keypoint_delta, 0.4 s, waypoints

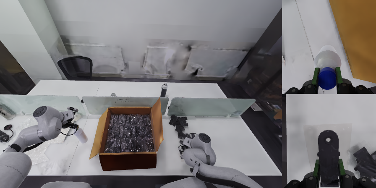R 414 1041 317, 2 100 0, -21 1 98, 32. L -486 844 452, 7 96 26, 97 -1 -24, 31. Camera 1152, 2 72 70, 100 -3 0

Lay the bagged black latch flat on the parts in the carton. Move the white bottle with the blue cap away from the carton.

R454354522492500532505500468 L441500562471499508530499493
